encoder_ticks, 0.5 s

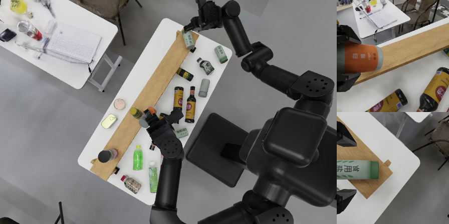R joints -48 -21 -18 -59 -97 70 -89, 587 -419 234, 34 -6 -94, -68 -70 -21, 80. L joints -100 50 -113 -119 9 43 -34, 534 136 263, 54 -21 -81, -72 37 -58, 52. Camera 397 176 1124, 7 -12 -99, -86 -51 0
1506,1810,1843,1373,947,2845,1034,80,916,2616,763,693,2145,2534,1659,52

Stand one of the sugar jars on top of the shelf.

1512,1793,1875,1373,919,2824,1042,79,823,2660,612,705,1923,2343,1616,32
